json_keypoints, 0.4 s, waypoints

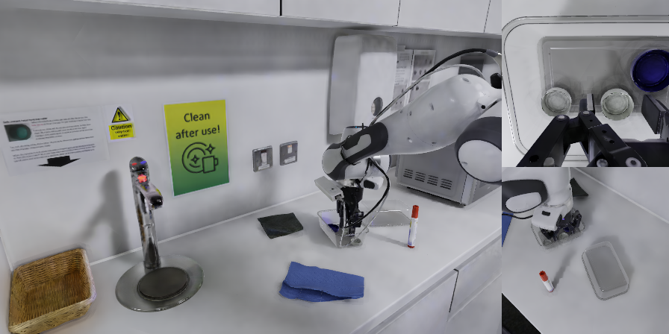R 652 -148 15, 0 0 -100, 89 -46 0, 54. Camera 132 642 533, 75 -58 -31, -61 -79 -2
{"arm": {"points": [651.4, -148.5, 135.3, 619.1, -131.5, 15.1, 684.9, -165.3, 15.4]}}

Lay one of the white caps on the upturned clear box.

{"arm": {"points": [651.2, -148.2, 134.9, 636.7, -140.3, 14.9, 666.6, -155.7, 14.9]}}
